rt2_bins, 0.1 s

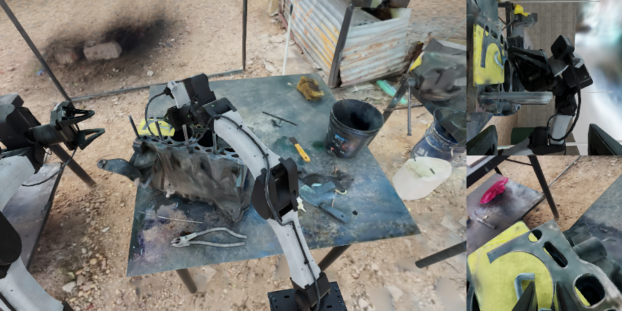R 527 36 271, 50 71 -49, 70 -67 -26, 14. L 474 231 323, 26 -96 0, 1 0 100, 65. Camera -90 -86 799, 63 -9 -77, -14 -99 0

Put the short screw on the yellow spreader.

0 129 128 131 130 127 127 217 128 128 128 128 128 128 86
